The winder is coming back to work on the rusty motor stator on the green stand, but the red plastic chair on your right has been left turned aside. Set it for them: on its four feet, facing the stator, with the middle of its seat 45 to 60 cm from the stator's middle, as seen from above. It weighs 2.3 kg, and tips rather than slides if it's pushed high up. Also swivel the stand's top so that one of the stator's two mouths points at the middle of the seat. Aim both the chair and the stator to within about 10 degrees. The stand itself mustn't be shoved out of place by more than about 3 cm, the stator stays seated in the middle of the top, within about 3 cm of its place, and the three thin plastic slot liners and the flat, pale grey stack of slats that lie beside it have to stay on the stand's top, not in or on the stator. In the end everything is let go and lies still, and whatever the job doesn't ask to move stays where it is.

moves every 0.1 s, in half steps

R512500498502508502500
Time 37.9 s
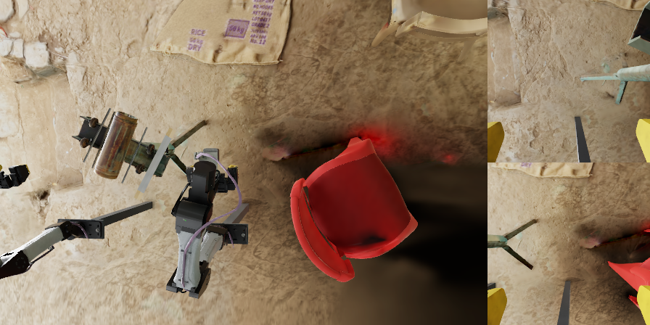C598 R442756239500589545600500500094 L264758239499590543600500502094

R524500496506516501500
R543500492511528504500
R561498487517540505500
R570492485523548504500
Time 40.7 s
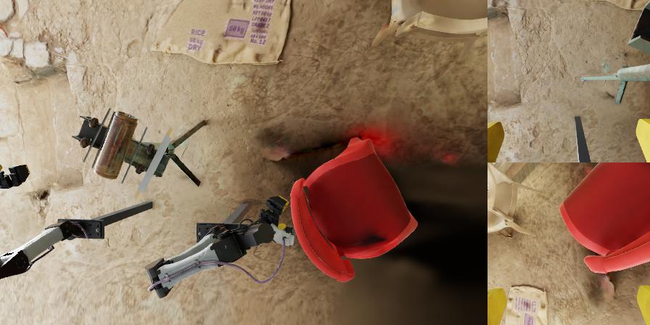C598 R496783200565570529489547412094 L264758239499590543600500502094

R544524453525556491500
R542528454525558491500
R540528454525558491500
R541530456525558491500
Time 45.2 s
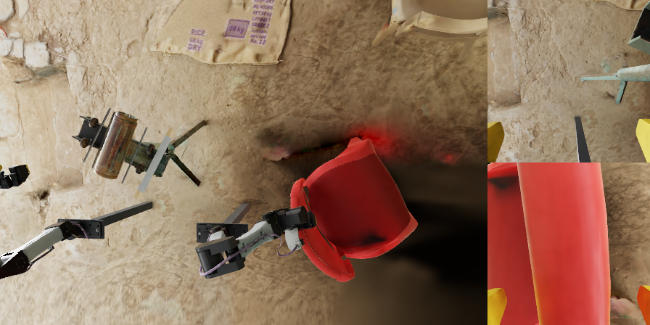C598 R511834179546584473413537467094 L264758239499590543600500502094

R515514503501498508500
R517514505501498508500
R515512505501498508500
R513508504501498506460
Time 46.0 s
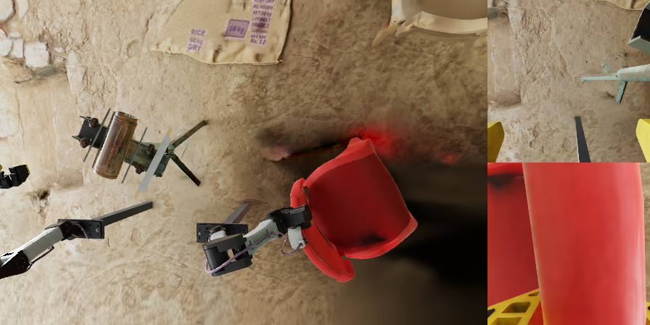C598 R513836180545585472413535466031 L264758239499590543600500502094

R502502502501498506471
R502502502501498506470
R502502502503498504470
hold
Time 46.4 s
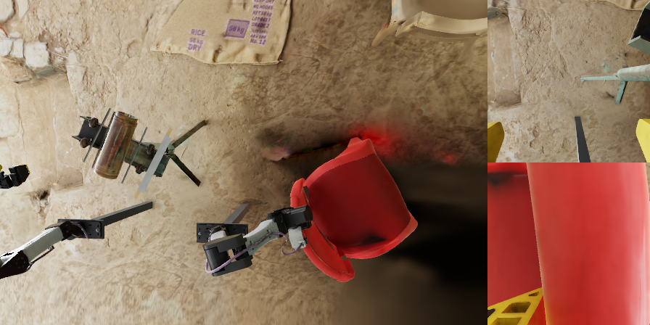C598 R513836180543586472412533466031 L264758239499590543600500502094

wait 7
R476506511498494502490
R447510522495490505490
R445510520495490505490
R425512522495486505490
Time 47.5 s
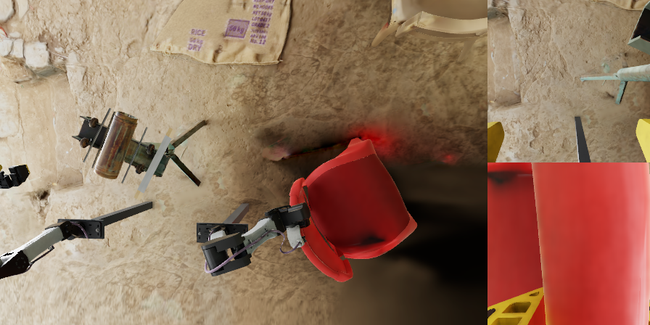C598 R511836181546584471414535464030 L264758239499590543600500502094

R411516525495482507490
R405518524493478507490
R405518526492470510490
R420518521492464510490
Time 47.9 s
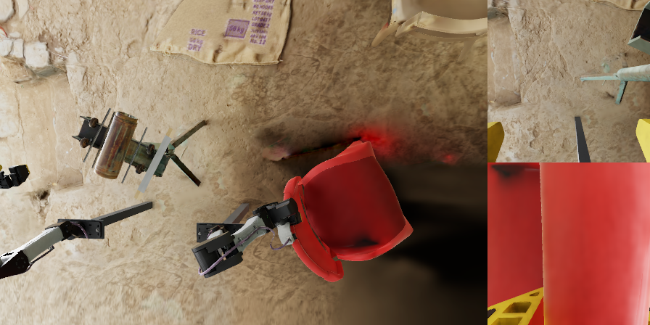C598 R504836183551581472417539461030 L264758239499590543600500502094

R433520514492458510490
R451520509490448512490
R465522509490438514490
R483522507491430516490
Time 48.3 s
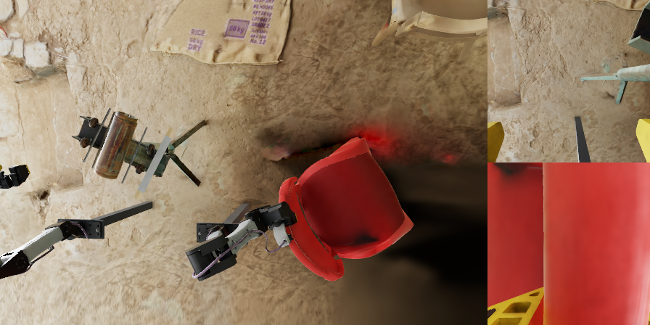C598 R501836182556579477422542454030 L264758239499590543600500502094

R493522507491424518490
R498522511491420518490
R498524513491418516490
R501524516490418514490
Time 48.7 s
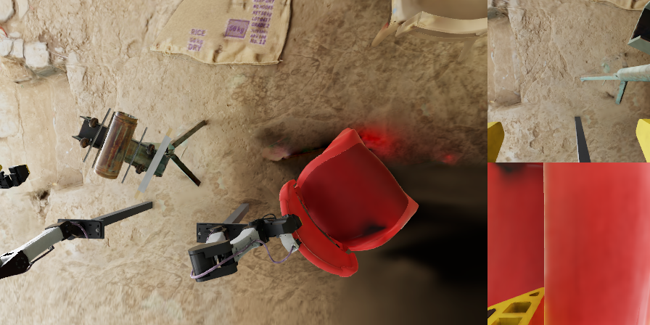C598 R507837178559580490432542440030 L264758239499590543600500502094

R502522520490418514490
R503520526490418512490
R503520530490420512490
R502520532490420510490
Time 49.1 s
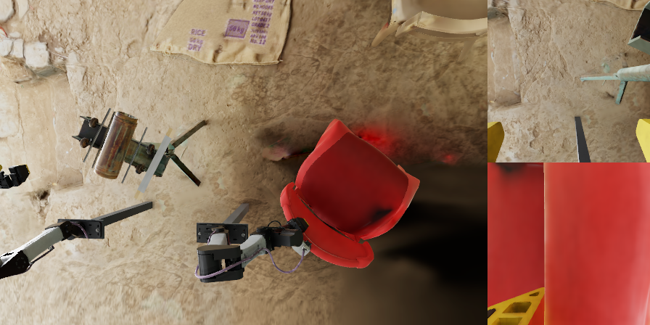C598 R514837177560580503447542427030 L264758239499590543600500502094

R504518532491422508490
R504518532491424508490
R504516532491424506490
R504514532491426506490
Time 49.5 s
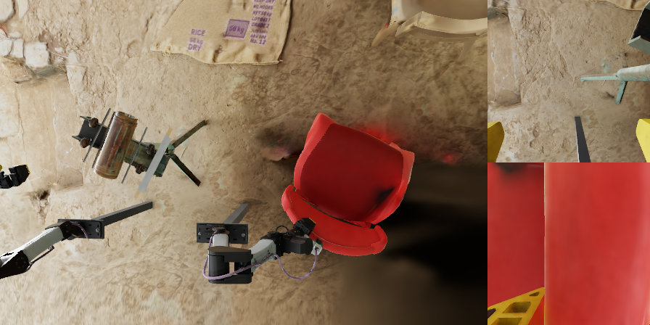C598 R522837178558580517467543416030 L264758239499590543600500502094

R502514532492428503490
R504512532492430503490
R503510530492430501490
R505510529492432501490
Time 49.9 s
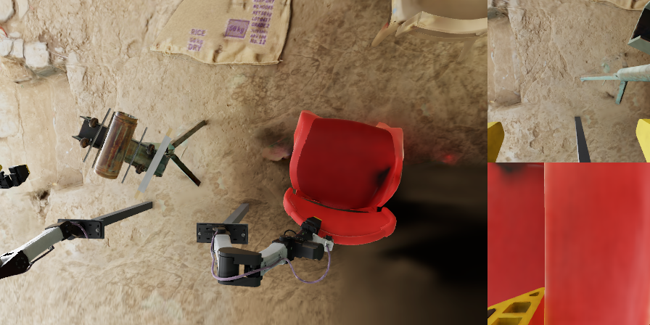C598 R528837181552580531488543410030 L264758239499590543600500502094

R505508528492434499490
R507506527492434499490
R505506526493438497490
R497504519493448497490
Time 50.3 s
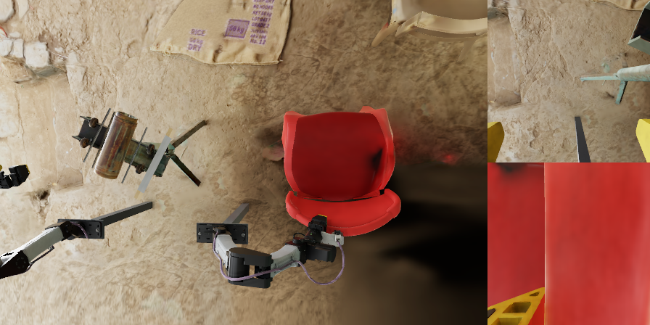C598 R534837184545579541506543410030 L264758239499590543600500502094

R492504514493456497490
R492504510493462497490
R497504505493468497490
R496504503493472497490
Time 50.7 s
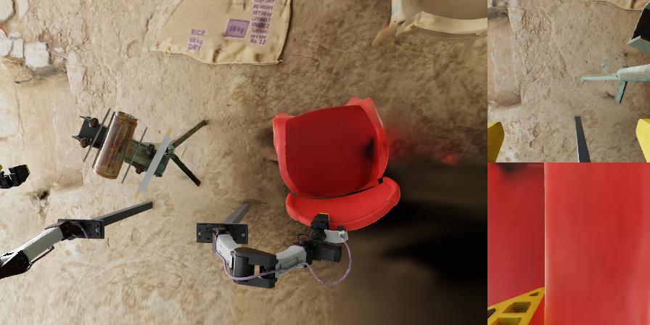C598 R536837187539579548520543412030 L264758239499590543600500502094

R498502500493476495490
R500500500493478495490
R502500500493480493490
R500500498493482493490
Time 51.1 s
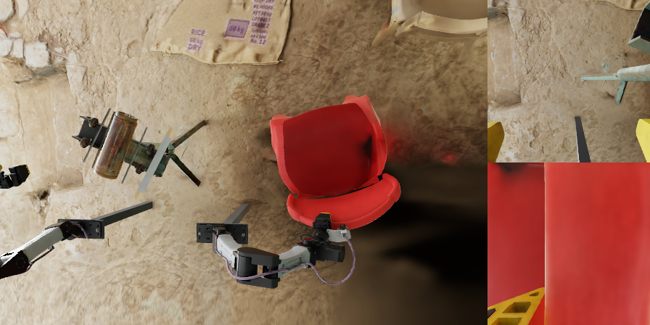C598 R538837187537579549524543413030 L264758239499590543600500502094

R495500497493484493490
R493500497493484493490
R493500497493484493490
R493500497493484493490
R493500497493484493490
R493500497493484493490
R493500497493484493490
R492500499495480497490
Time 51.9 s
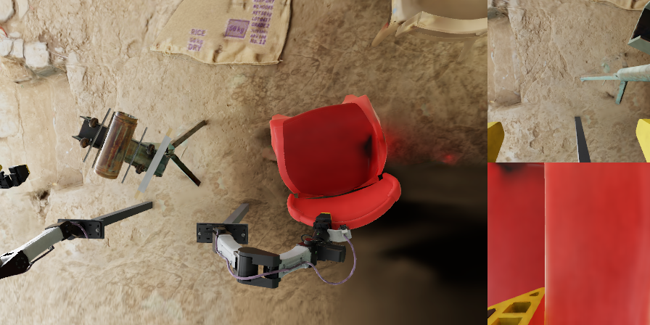C598 R538837187536579550524543413030 L264758239499590543600500502094

R492502501496476499490
R493500507495468497490
R492498514495460493490
R490494520494452491490
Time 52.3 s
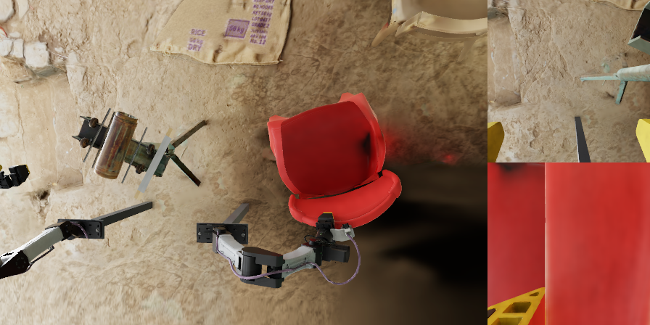C598 R540837188532579552529544415030 L264758239499590543600500502094

R491492526496444489490
R491490530495440487490
R490490532495438485490
R492488536495438485490
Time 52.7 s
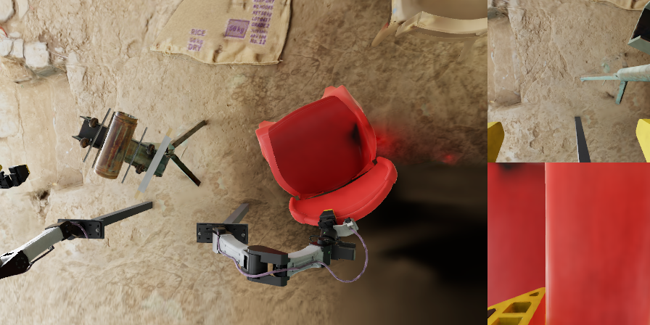C598 R541837192524579556543543421030 L264758239499590543600500502094

R496488535495438485490
R502490534495438487490
R506490531497440486490
R508490531497442486490
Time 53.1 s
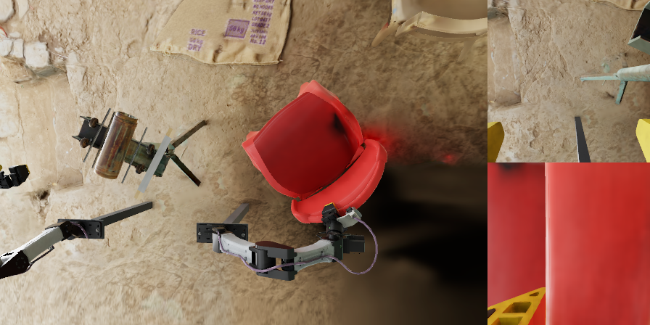C598 R543836199509579561564543436030 L264758239499590543600500502094

R507490529497444486490
R506490531497444486490
R505488529497444486490
R502488532499444484490
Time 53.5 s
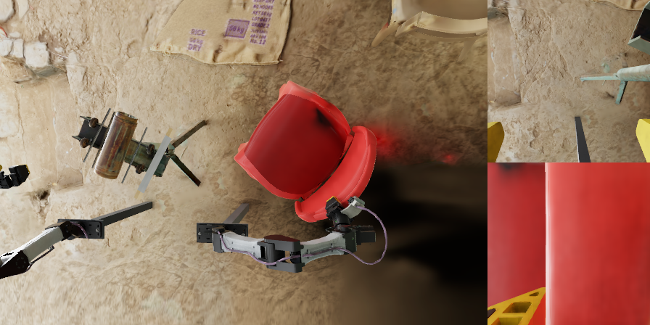C598 R545836207495579561576542451030 L264758239499590543600500502094

R500488531499444484490
R496488533499442484490
R494488536499442484490
R492488534499442482490 L513502506500492500500
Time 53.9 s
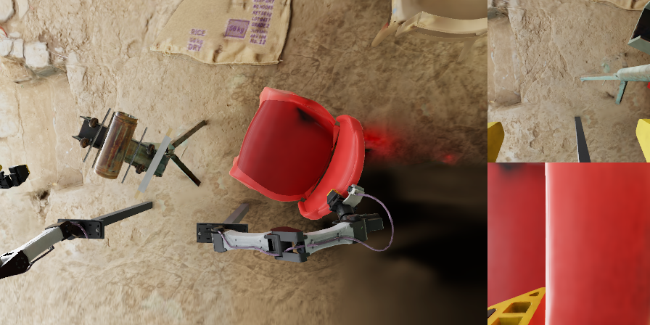C598 R544836213483579559585542467030 L264758239499590543600500502094

R490488532499444482490 L525502514502484498500
R490488532498446480490 L547506526504470497494
R490488532498450480490 L557510534503454495494
R492488534498456478490 L563516541503442495492
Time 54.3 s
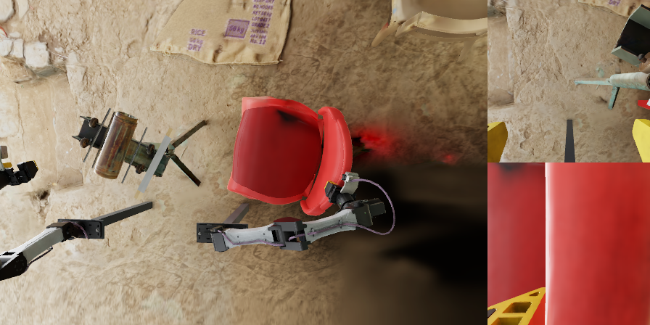C598 R540836223471580553591541488030 L274758242497590544599498510088

R495486538498462476490 L559520546503434493495
R498488535498470476490 L553520547505428495493
R504490534496476476490 L551512547509426496495
R508490531495484474490 L551508547513426495493
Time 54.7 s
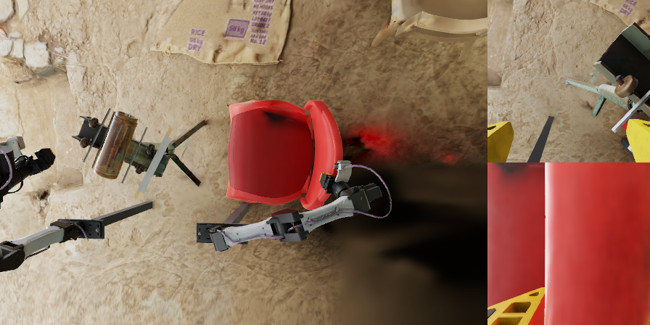C598 R535836232466581547592540499030 L287762249488591541593496535079

R509492529493488475490 L551510545513428495495
R507492527493494475490 L550520542510428498494
R505496536492498479490 L550526538508428499500
R496498545492502481490 L547536532506430499500
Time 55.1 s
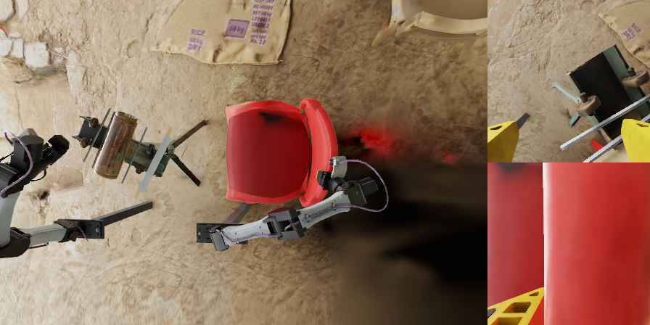C598 R532836234466584543593537501030 L300766257480590539579491561073

R495500550495504485490 L537540526506434501500
R499502549498508488490 L517530515505448503500
R495504552501508494490 L506528509505454503500
R490506555503508495490 L499526504505460505500
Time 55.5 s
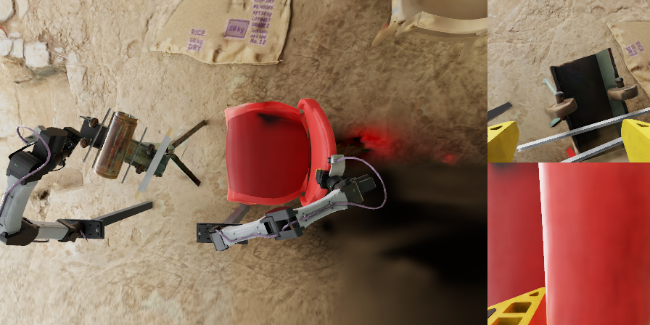C598 R531835234469586540594534499030 L306772261474590536562487577073

R488508557504508497490 L500528502503464506500
R485508560504508499490 L503528504501470506500
R483508560504506501490 L500524502501476506500
R481510562505508503490 L496520501501480508500
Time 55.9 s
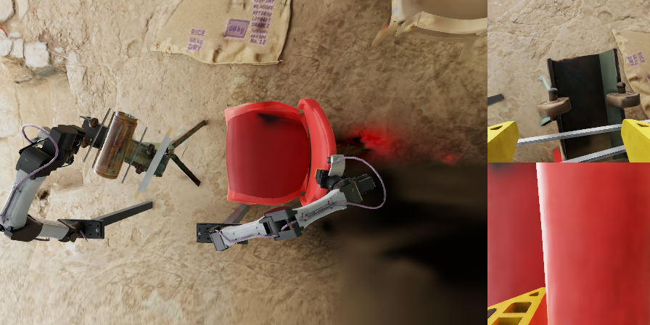C598 R531835234470587539594534498030 L308776262471590533552486584073

R479510565507508503490 L491516498501484508500
R476510566507508505490 L491520498499484508500
R474510568507508505490 L489526498498486511500
R472512568507508507490 L489530498496486511500
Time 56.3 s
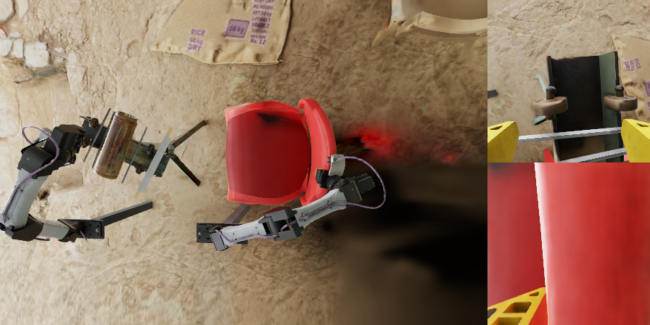C598 R531835234471587539594533496030 L309777262470589533545483587073

R472512568507506507490 L489528496496490511500
R472512566507506507490 L489522496496494511500
R472512566507506507490 L489516494496496511500
R472512566507506507490 L489512494496498511500
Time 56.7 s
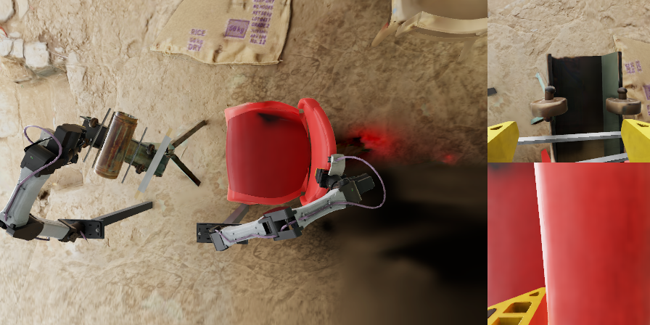C598 R531835234471587539594533496030 L309779262469590532542483589073

R471512564507506507490 L489512494496498513500
R471512564507504507490 L488512492494498513500
R471512564507504507490 L489510494494498511500
R471512564507504507490 L491510494494498509500
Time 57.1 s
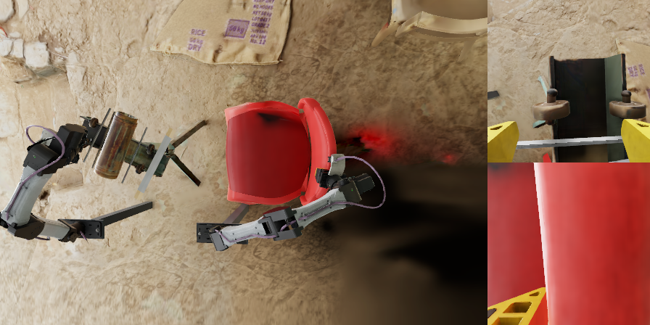C598 R531835234471587539594533495030 L308780262466589532542484589073

R471512564507504507490 L493504495497500505500
R471512564507504507490 L495498495
R471512564507504507490 L497496496
R471512564507504507490 L500496498
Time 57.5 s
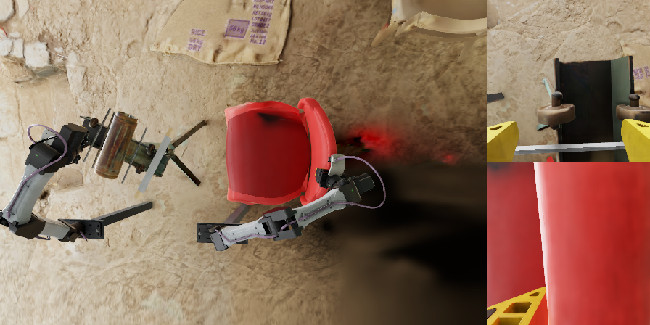C598 R531835234471587539594533495030 L307781262464588530542487590073

R471512564507504507490 L500494498
R471512564507504507490 L500494498
R471512564507504507490 L500494498
R471512564507504507490 L500494498
R471512564507504507490 L500494500
R471512564507504507490 L500494500
R471512564507504507490 L500494500
R471512564507504507490 L500494500
R471512564507504507490 L500494500
R471512564507504507490
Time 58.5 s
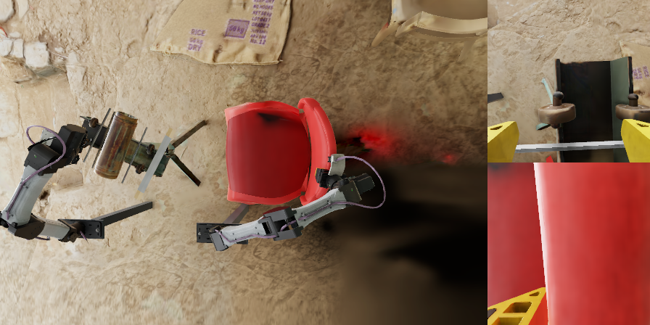C598 R531835234471587539594533495030 L307780261464588530542487590073

R471512564507504507490
R471512564507504507490
R471512564507504507490
R482508536505502505490 L497508496496496501500
R496502509500500502490 L493514493494494503500
R498500500 L493516493492494503500
R499500504500500500540 L493536493487494506500
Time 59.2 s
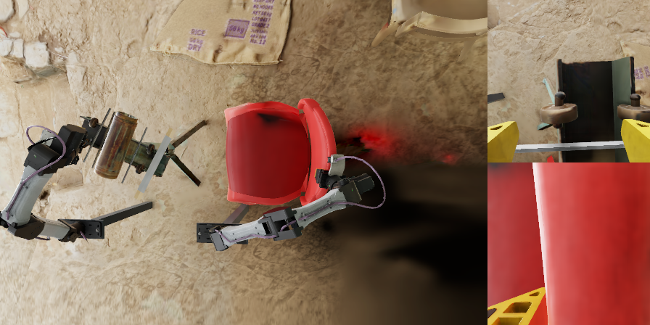C598 R531835234471588538594533496030 L307780261464588530542487590073

R498498511502500500540 L495556493481494510500
R496498513502500500540 L495572495478494512500
R490498510501500504529 L497582496474496515500
R487498508501500504523 L497576496478496512500
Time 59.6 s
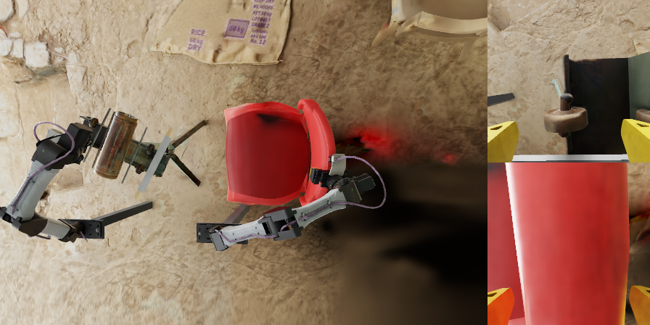C598 R533836234474588539595530496088 L307787260460589523542496591073

R487498508501500506511 L497564496481496510500
R494476503502500500500 L497546496485496509493
R502456500505502495500 L498538500489496506493
R510428498508502488500 L498532500491496506478
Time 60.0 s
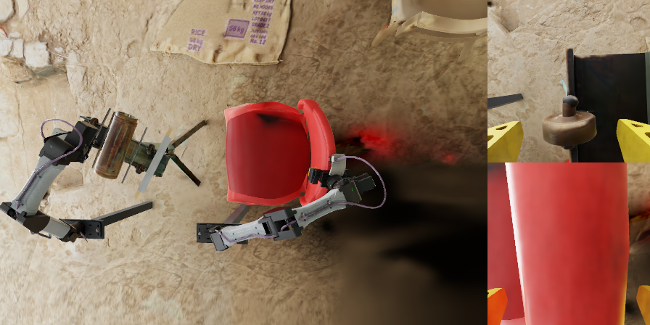C598 R533835234474588539595530496094 L306792260457588519542501591062

R518400497511502482500 L498526500492496503481
R520396496510500480500 L498524500492496503489
R516388489512500477500 L498524500492496503484
R511390482510500480500 L498524500492496503484
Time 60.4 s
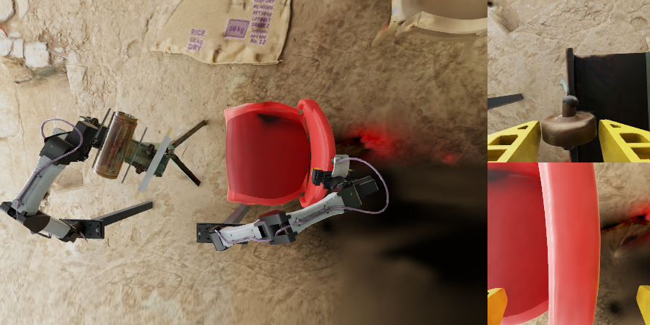C598 R536823234482589543598521497094 L306792260457588518542502591040

R507398480511500482500 L498524500492496503491
R495398474509500482500 L498524500492496503494
R482400467507500484500 L498524500494496503494
R476416470506498489500 L500524500494496503494
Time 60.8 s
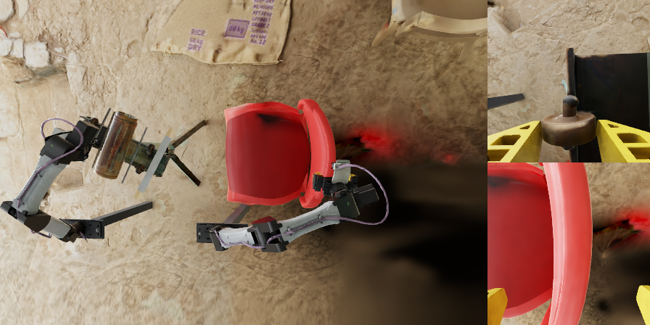C598 R537812231489588546599514496094 L306792260457588518542502591038

R469420467506498489500 L499524506494504503504
R460428461504500491500 L501524514494512503500
R464450468 L503524528494526503500
R481460483505500495500 L506524544494540501500
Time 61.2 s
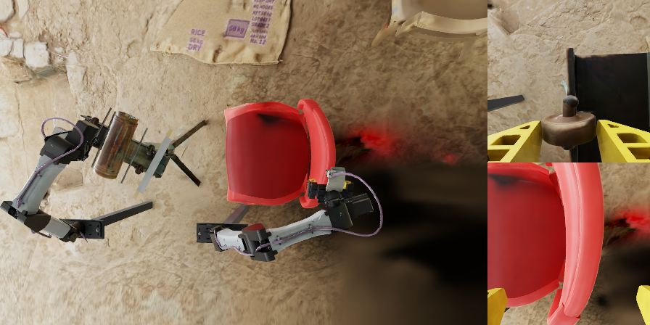C598 R532802225493588547599510496094 L306792261457588519545502589038

R493474495503498495500 L511524557494550501500
R491486498 L514526565492556501500
R491486498 L521526567492560501500
R494486499 L525526569492562501500
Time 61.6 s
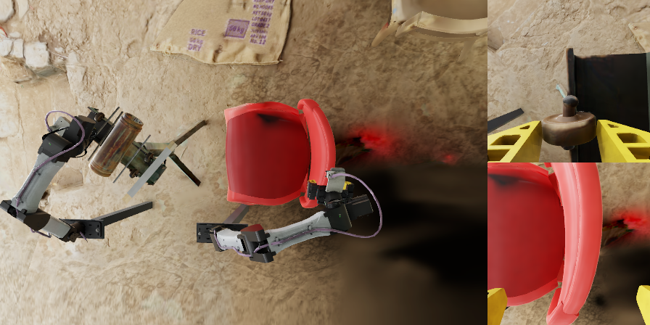C598 R532802225493588547599510497094 L308792269463588529565503576038

R494486499 L529526568492562501500
R496484499 L533528567492562501500
R496486501 L538528564492562501500
R498490500 L542528561492562501500
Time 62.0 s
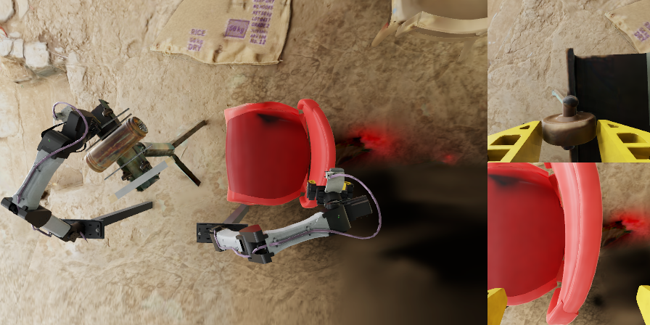C598 R532800225494588547600508497094 L313792277472589536583503556038

L545528559492562501500
L547530556492562501500
R498504500 L550530552492562501500
R498504500 L553530547494560501500
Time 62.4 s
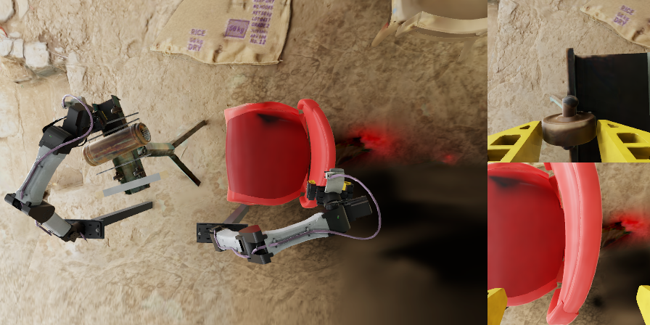C598 R531799225494588548600508497094 L319792284482590541595504532038

R500504500 L539530535494546501500
L538530530496540501500
L535530526496536501500
L535530526494534501500
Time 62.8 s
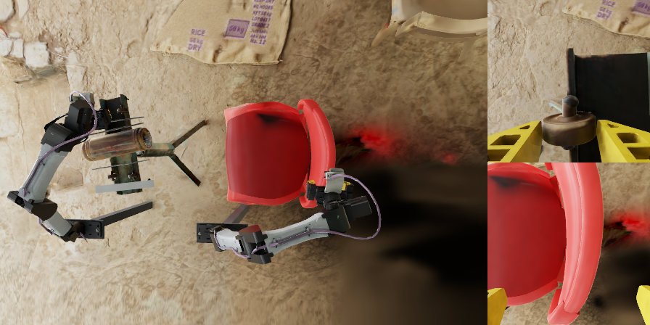C598 R531799225494588548600508497094 L324793287490590543599504515038

L531530525494532501500
L528530521496528501500
L526532518498522500500
L526530518498520500500
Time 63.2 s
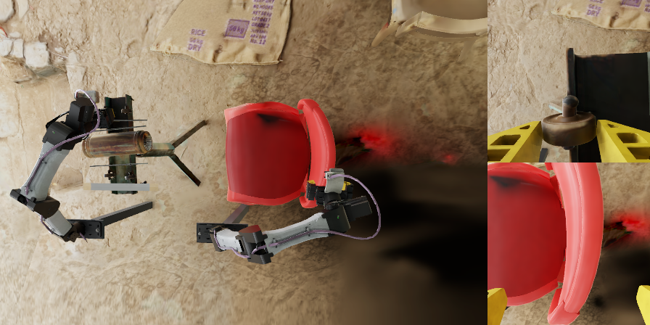C598 R531799225494588548600508497094 L327793289494590543600504505038

L526530518496520501500
L528530519496522501500
L524530518498518500500
L519530515498514500500
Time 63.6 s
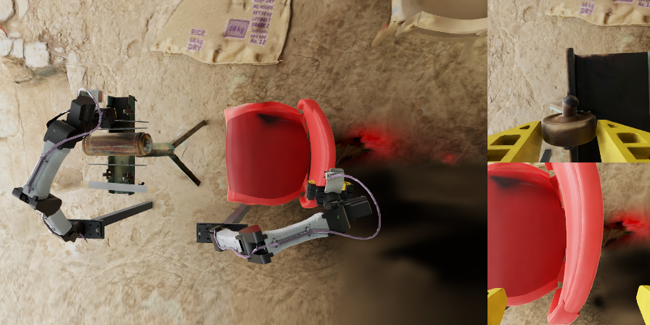C598 R531799225494588548600508497094 L330793290497591542600504498038

L515530514498508500500
L512530512498508500500
L512530512498508500500
L512532512498506500500
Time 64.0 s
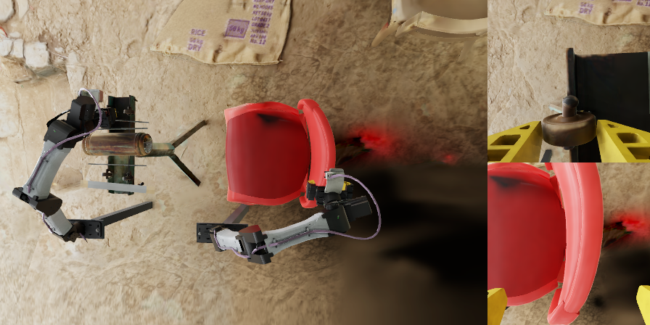C598 R531799225494588548600508497094 L330793290498591542600504497038

L510530512498506500500
L510530512500506500500
L512530512498506500500
R500504500 L512530512498506500500
R500504500 L510530512498506500500
L510530512500506500500
L510530512500506500500
L510530512500506500500
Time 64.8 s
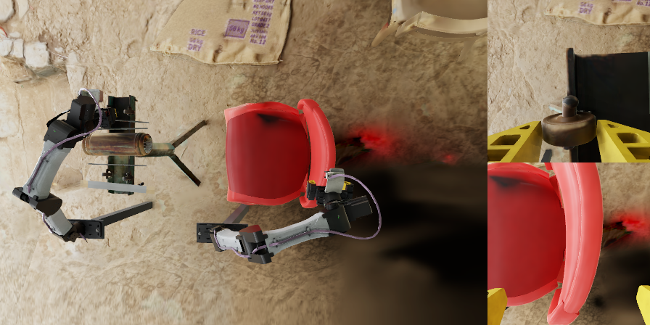C598 R531800225494588548600509497094 L330793290498591542600504497038

L510530512500506500500
L510532512498506500500
L505516505500504500521
L500500500500500500521
L500490500502500500527
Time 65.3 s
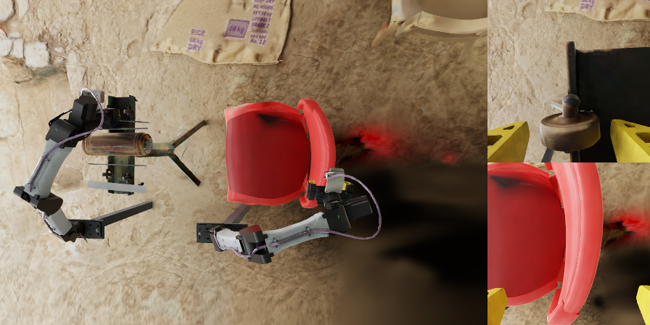C598 R531800225494588548600509497094 L329795289496592540600505497061

L503470504508500497514
L504440509517500491508
L506410513524500487500
L501372506530500484500
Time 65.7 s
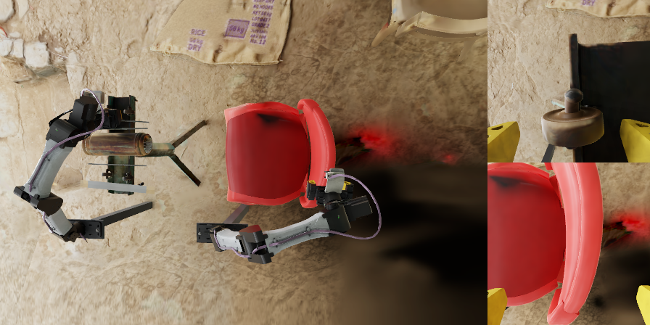C598 R531800225494588548600509497094 L329795288496592539600506497071

L496332501536500483500
L496340501534500484500
L483336485534500484500
L469350465530500486500
